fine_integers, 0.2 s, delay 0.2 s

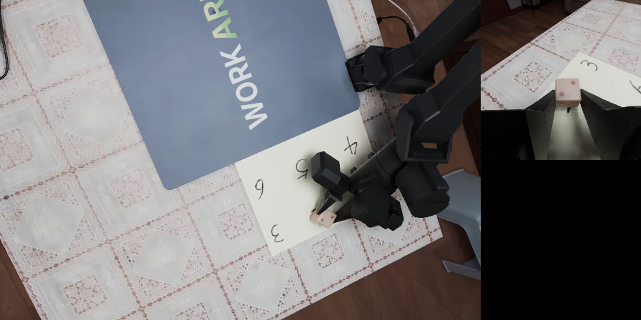R 178 207 37, 65 44 -62, 57 -82 2, 27. Camera 427 -85 748, -18 18 -97, -89 38 24
17840,20695,3698,-24985,-7956,-12245,2663

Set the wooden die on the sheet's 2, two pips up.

17540,20732,2715,-24974,-7921,-12172,2209
